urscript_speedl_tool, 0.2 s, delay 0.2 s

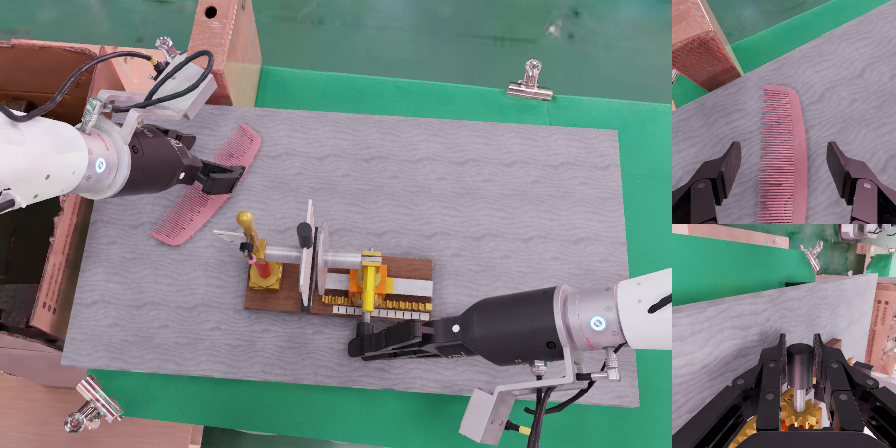R 32 784 126, -81 59 -2, -59 -81 3, 21. L -154 768 365, 29 86 42, 84 -1 -55, 73. Camera 990, 0 94 34, 100 0 0

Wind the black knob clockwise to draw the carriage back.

speedl(in_tool([0.001, 0.001, 0.002, -0.01, 0.03, 0.01]), a=5) # right
rq_move(226) # right
speedl(in_tool([0.000, 0.000, 0.000, 0.00, 0.00, 0.00]), a=5) # left
rq_move(62) # left
